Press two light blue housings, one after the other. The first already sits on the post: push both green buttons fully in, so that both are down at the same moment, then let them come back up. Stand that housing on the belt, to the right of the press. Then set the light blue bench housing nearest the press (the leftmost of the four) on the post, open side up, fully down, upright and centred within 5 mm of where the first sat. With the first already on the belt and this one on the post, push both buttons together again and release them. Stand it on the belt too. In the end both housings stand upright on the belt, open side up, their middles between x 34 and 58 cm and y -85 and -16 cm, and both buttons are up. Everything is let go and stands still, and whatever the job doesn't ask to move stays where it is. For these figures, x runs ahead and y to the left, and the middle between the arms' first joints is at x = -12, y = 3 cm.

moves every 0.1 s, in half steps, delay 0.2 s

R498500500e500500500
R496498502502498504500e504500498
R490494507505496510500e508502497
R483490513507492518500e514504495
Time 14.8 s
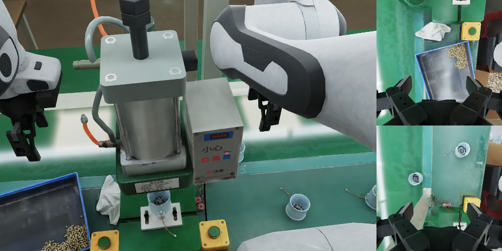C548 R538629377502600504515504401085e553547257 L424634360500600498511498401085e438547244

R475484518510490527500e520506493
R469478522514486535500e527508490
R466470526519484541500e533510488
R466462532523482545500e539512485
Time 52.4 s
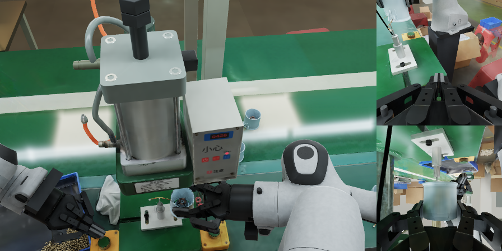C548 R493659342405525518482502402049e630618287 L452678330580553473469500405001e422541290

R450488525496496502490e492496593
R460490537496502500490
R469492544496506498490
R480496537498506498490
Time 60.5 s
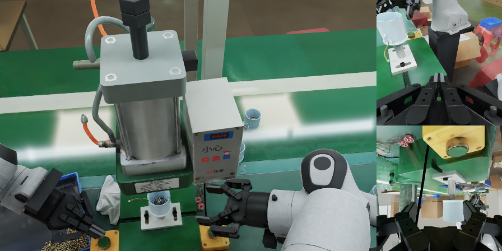C548 R509673347414539532465499406074e627610273 L452678330580553473469500405001e422541290

R544564503497510490500
R526556500502504494500 L496516500
R512546499 L494530502
R504540498 L494540502
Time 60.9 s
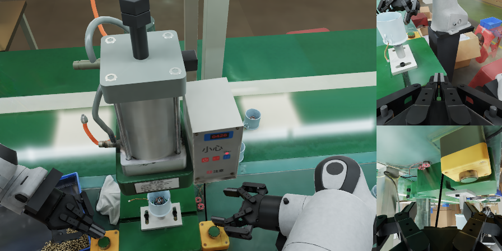C548 R519681350419546537457499410074e625606269 L452678330580553473469500405001e423541291

R500532498 L496538504
R496526500e507520514 L498536504
R496522500e507520514 L502532506
R496520500 L504528506
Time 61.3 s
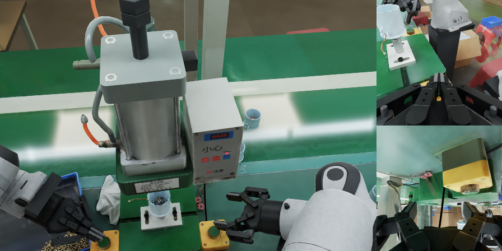C548 R520685350421547538456499410074e625607269 L451682330581553474469500405001e425541297

R498522500 L506526506
R498522500 L506524506
R498522500 L506522506
R496522498 L506522506
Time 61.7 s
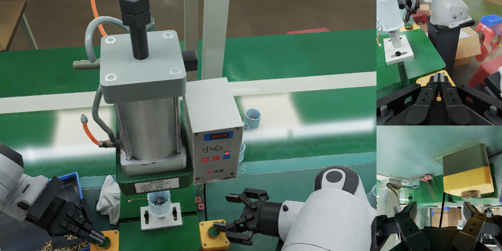C548 R520687350420547538457500410074e626608271 L450685330580553473469499405001e428543304

R496520498 L506518506
R496518498 L506516506
R496516498 L506512506
R496514498 L506512506
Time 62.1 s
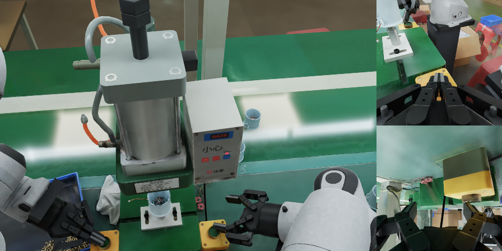C548 R520689350421547538457500410074e626609272 L450687330581553473469499405001e430544308

R498514498 L506512506
R500512500 L506512506
R504510500 L506512506
R508510499 L506512506
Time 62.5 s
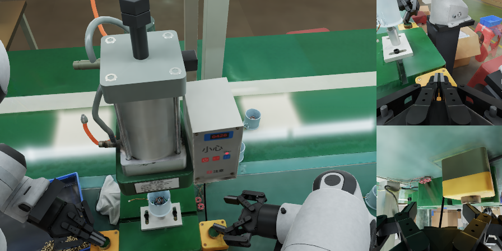C548 R519689350420546538457500410074e627611272 L450687330581552473468499405001e430544309

R510508499 L506512506
R510508499 L506512506
R510508499 L506512506
R510508499 L506512506
R510508499 L506512506
R508480497 L506492506
R506452496500498498500 L508472503
R489428491502494502500 L508458503502500502514
R473406482502490506500 L508446503
